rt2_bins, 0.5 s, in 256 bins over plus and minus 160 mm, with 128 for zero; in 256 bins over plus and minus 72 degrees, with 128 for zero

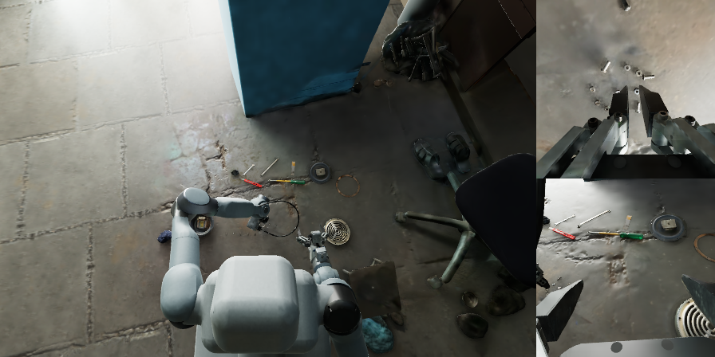R 296 -216 228, 80 11 -59, 14 -99 2, 101. L 360 24 31, -1 0 -100, 46 89 0, 12. Camera 77 -24 1554, 33 0 -94, 0 -100 0

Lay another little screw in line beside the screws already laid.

0 128 128 128 128 128 128 0 141 123 126 128 128 117 223
